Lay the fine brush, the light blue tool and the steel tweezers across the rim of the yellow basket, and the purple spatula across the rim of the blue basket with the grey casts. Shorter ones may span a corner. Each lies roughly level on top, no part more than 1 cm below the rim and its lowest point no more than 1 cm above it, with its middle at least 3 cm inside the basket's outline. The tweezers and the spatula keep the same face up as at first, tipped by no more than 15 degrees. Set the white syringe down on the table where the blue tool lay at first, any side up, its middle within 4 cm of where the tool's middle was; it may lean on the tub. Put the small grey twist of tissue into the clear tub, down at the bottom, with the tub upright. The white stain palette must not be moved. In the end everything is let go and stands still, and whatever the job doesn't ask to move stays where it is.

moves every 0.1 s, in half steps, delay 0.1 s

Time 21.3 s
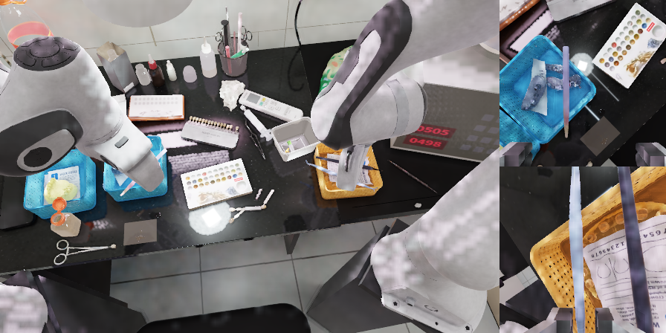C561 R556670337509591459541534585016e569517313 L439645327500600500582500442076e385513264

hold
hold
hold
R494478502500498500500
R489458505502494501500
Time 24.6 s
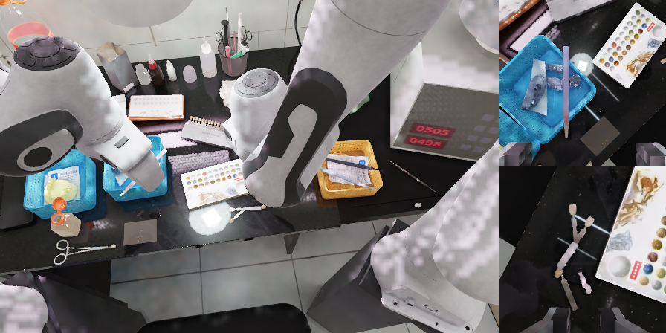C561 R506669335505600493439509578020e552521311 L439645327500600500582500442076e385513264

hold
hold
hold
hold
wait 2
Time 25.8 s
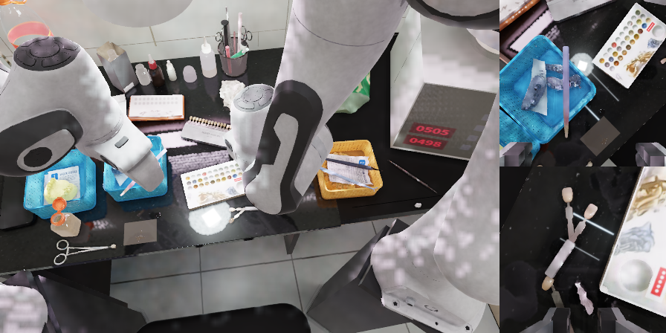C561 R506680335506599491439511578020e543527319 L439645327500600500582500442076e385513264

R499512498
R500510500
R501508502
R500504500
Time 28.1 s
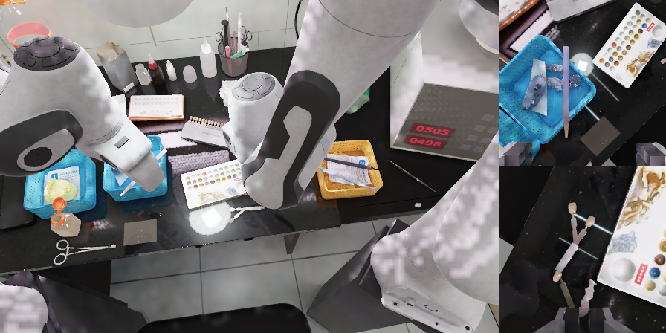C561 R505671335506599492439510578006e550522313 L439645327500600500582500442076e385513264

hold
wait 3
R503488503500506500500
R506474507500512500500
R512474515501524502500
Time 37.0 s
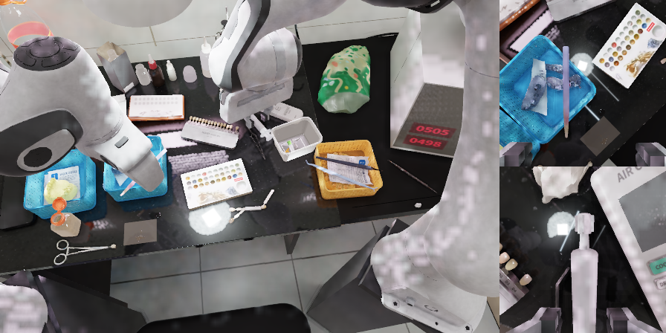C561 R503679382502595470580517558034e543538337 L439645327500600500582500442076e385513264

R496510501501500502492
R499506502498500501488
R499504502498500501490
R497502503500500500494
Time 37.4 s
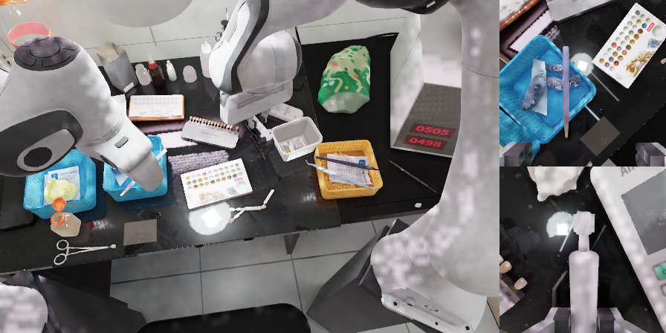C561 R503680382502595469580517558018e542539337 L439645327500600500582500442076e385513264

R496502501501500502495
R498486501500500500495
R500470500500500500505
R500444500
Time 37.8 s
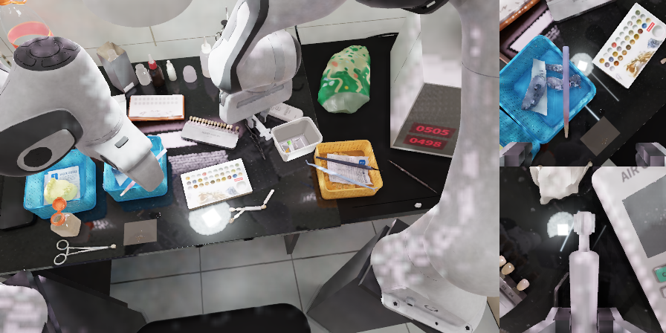C561 R502679382502595469579517558017e543538337 L439645327500600500582500442076e385513264

R501432498
R501458498
R501488498
R502508499
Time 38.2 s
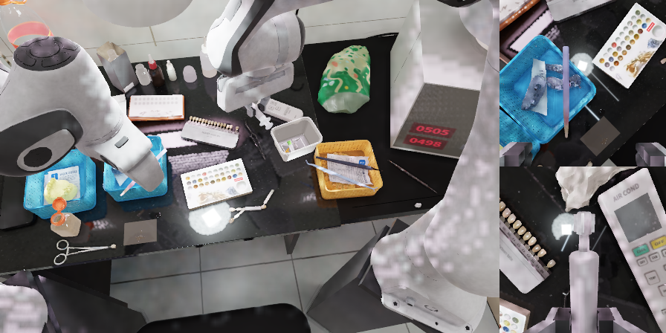C561 R502669382502595469579518558017e547532332 L439645327500600500582500442076e385513264

hold
hold
hold
hold
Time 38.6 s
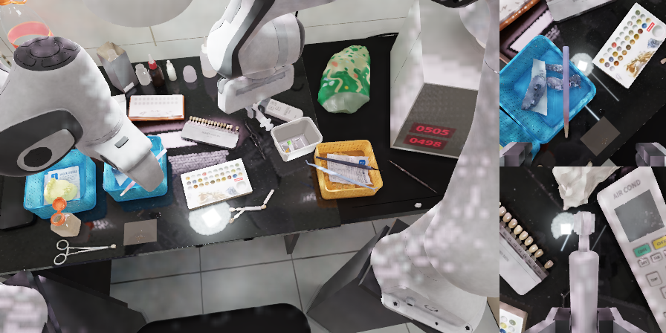C561 R502670382502595469579517558017e547532332 L439645327500600500582500442076e385513264

hold
R503478495
R506456490
R518456464505498495500
R529474443508496490500
R533490429509494487500
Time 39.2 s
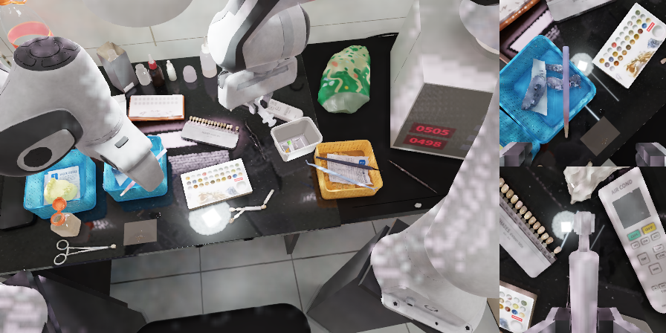C561 R505662378505596471579514559017e550528327 L439645327500600500582500442076e385513264

R519492462507498494500
R521494468507498494500
R527504454508496492500
R533506429510494489500
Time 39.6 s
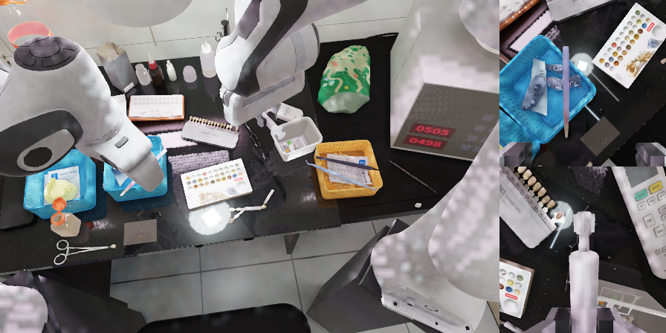C561 R509661368512596476578506562017e553523320 L439645327500600500582500442076e385513264

R521500453507498494500
R522500465507498494500
R528502458508496492500
R534504431510496489500
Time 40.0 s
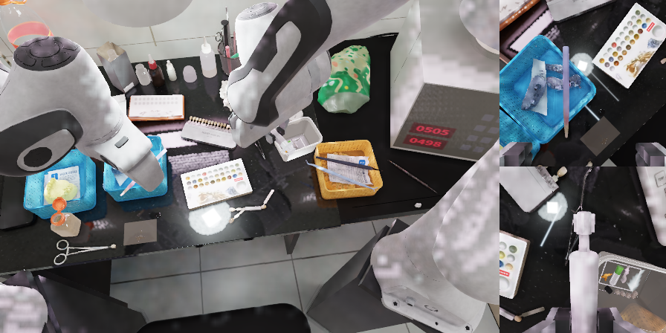C561 R515662358518596481577498564017e556520314 L439645327500600500582500442076e385513264

R521500453507498494500
R520506464507498494500
R524514457508496492500
R532518434510494489500
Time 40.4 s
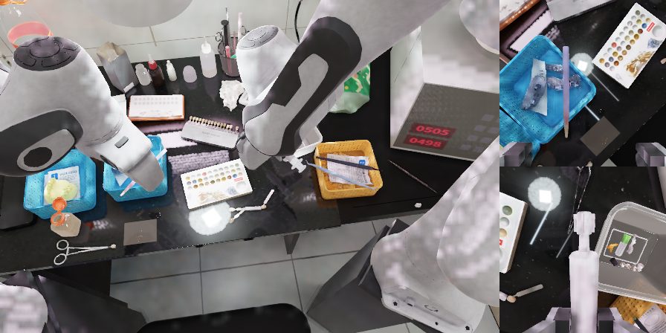C561 R520663347524596486575490566017e559518310 L439645327500600500582500442076e385513264

R518508458507498496500
R510526483503500497500
R506544492503498497500
R509556485
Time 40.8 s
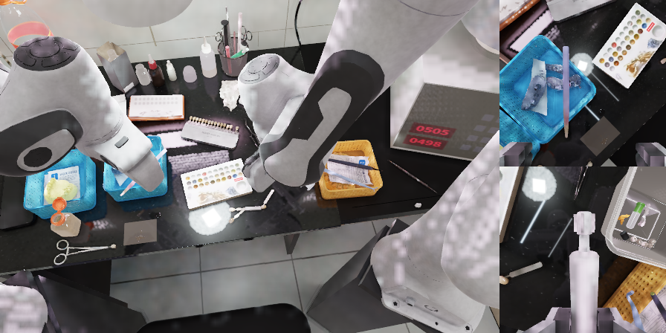C561 R524667339529595491573484567017e558518308 L439645327500600500582500442076e385513264

R503540489
R504524493
R501522498
R499524498
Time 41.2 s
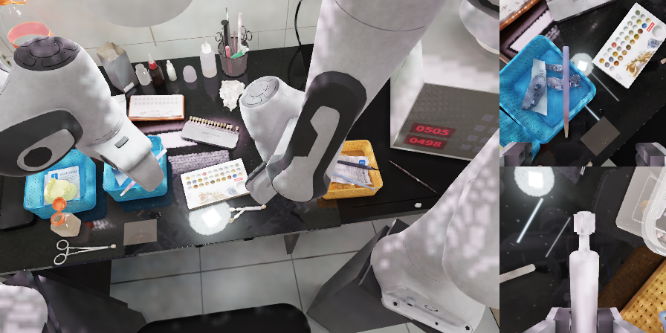C561 R525674337530595492572483567017e550522313 L439645327500600500582500442076e385513264

R499520502
R499514502
R500514500
R500516500
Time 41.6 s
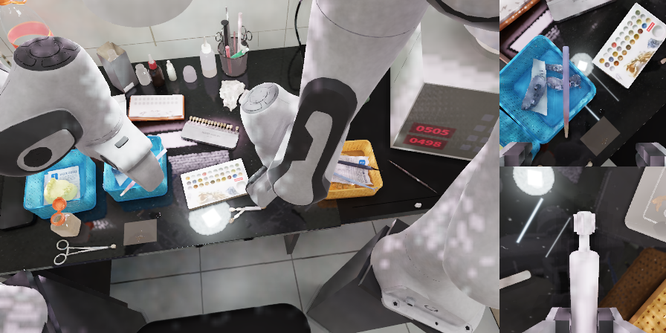C561 R525678337530595492572483567017e547524315 L439645327500600500582500442076e385513264

R498514501
R498508501
R498506501
R500506500502500499514
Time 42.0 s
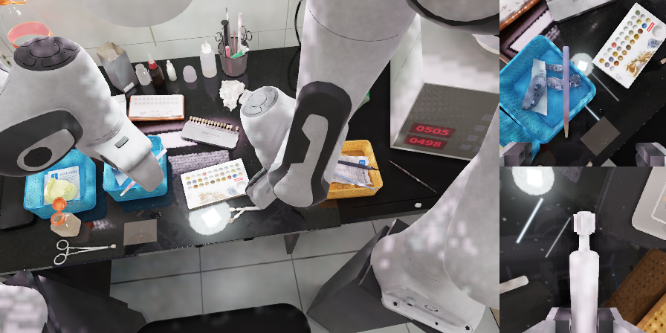C561 R525680337530595492572483567017e545526316 L439645327500600500582500442076e385513264

R500506500502500499511
R500504500500500500508
hold
hold
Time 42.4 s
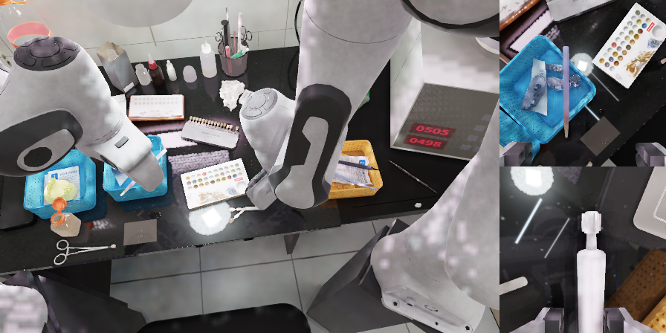C561 R525680337530595493572482567029e544526316 L439645327500600500582500442076e385513264

hold
hold
hold
hold
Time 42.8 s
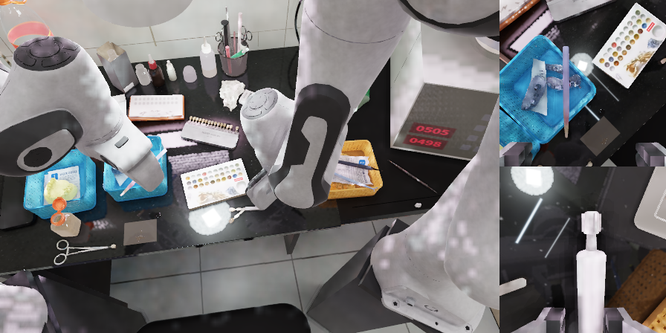C561 R525680337530595493572483567028e544526317 L439645327500600500582500442076e385513264

hold
hold
R498476501
R499452502
R485422522496508501500
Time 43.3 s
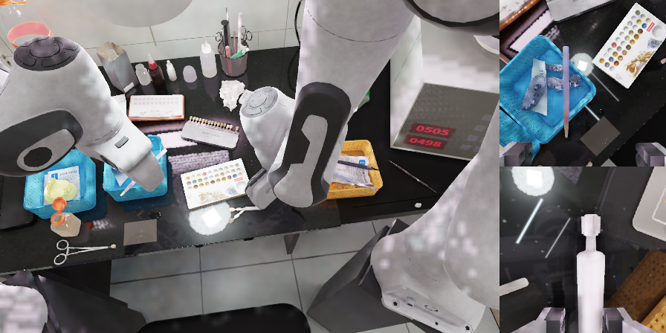C561 R524678337529595492572483567028e546525316 L439645327500600500582500442076e385513264

R474412542490514503500
R463434555488516503494
R464460553488514503494
R465478546488514503500
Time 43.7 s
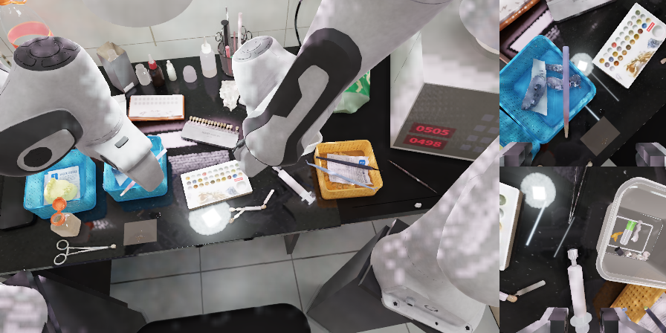C561 R517663347525595484580489559018e557519310 L439645327500600500582500442076e385513264

R479484530492510502500
R476478535493508504500
R471478539493512504500
R461472556489516505500
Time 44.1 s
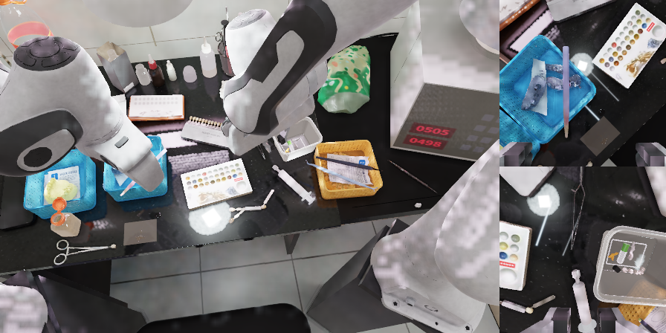C561 R512659354521595477584494554020e556520313 L439645327500600500582500442076e385513264

R477482537492510502500
R476500533493510504500
R471508541493512504500
R461508558491514506500
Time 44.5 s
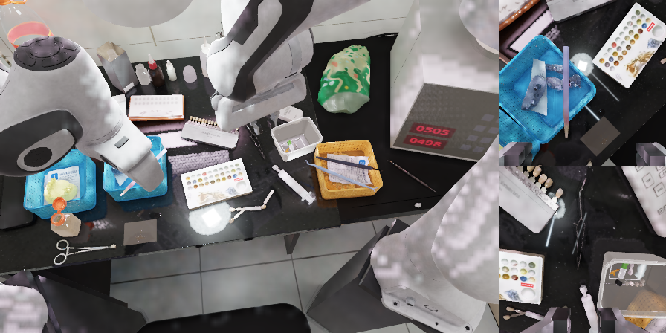C561 R506657363515594470589500546020e554522317 L439645327500600500582500442076e385513264

R478504535492508502500
R493516506
R501530496
R500536500
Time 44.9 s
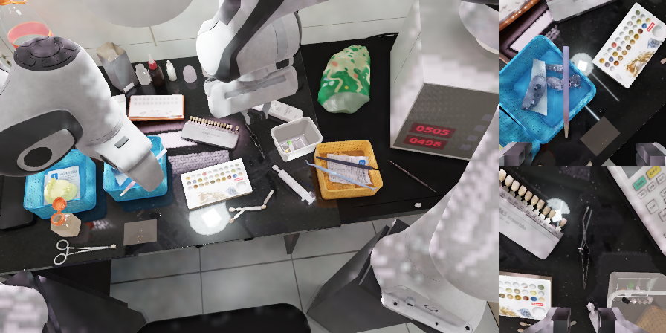C561 R502660369512593466591503541020e549526323 L439645327500600500582500442076e385513264

R499528502
R499516502
R499514502
R501516502
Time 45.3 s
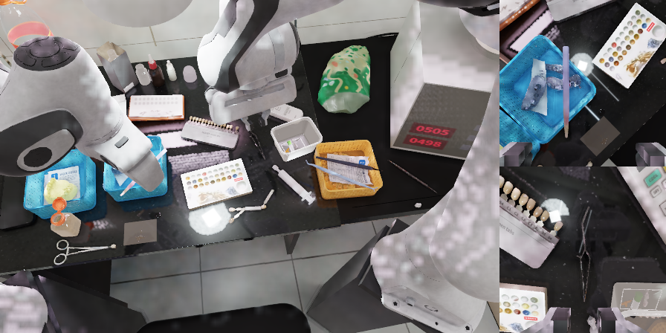C561 R502665369512593466591503541020e547529325 L439645327500600500582500442076e385513264

R498514501
R498512501
R498512501
R501508502
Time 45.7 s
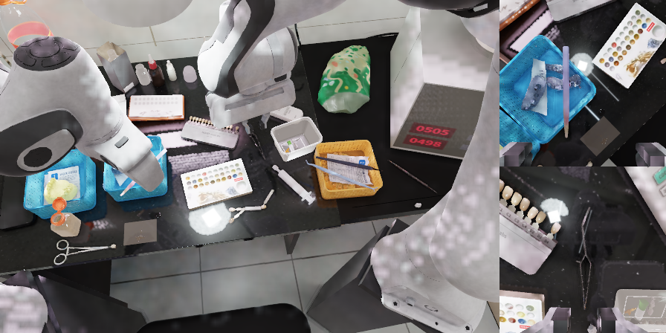C561 R502669369512593466591503541020e545530327 L439645327500600500582500442076e385513264

hold
hold
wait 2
R500524500
R500550500
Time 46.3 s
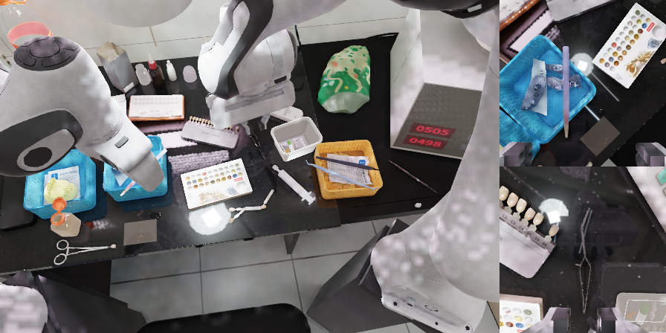C561 R502670369512593466591503541020e543532329 L439645327500600500582500442076e385513264

R501558502
R499544502
R497518503
R498514501
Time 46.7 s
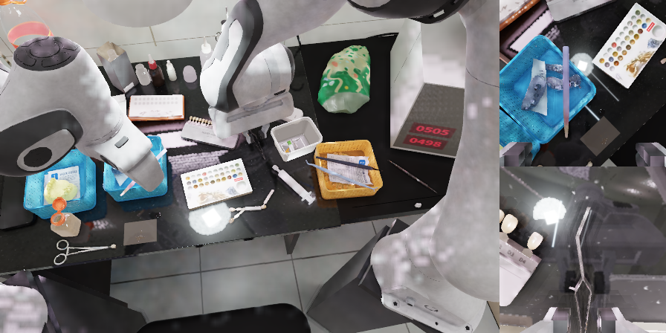C561 R502679369512593466591503541020e540536332 L439645327500600500582500442076e385513264

R500512500
R501510502
R499504502
R498504501
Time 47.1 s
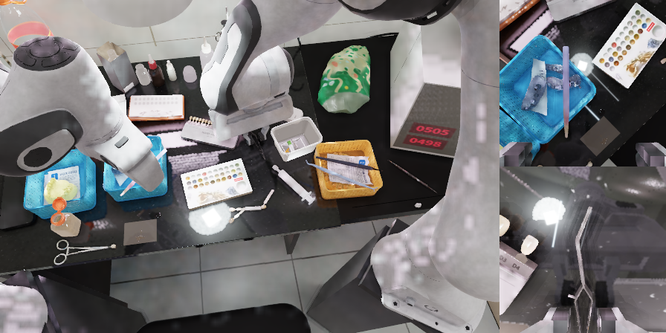C561 R502681369512593466591503541020e539538333 L439645327500600500582500442076e385513264

R500504500
R500506500
R501504502501500502488
R500502500501500502488
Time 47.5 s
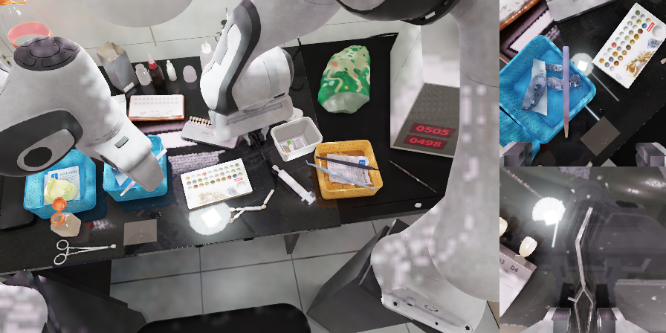C561 R502682369512593466591503541016e539538333 L439645327500600500582500442076e385513264

hold
hold
R500484500
R500466500
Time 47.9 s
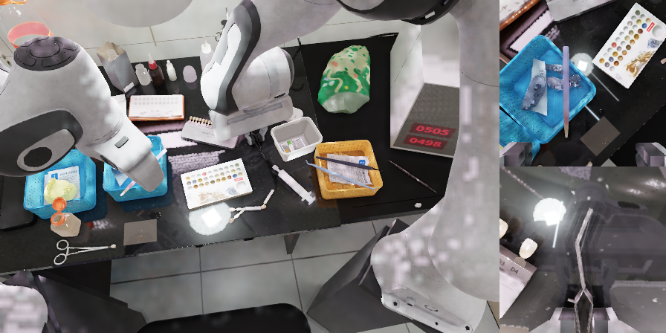C561 R502681369512593466591504541011e540537333 L439645327500600500582500442076e385513264

R500442500500500500505
R504432499
R504458499
R504488499
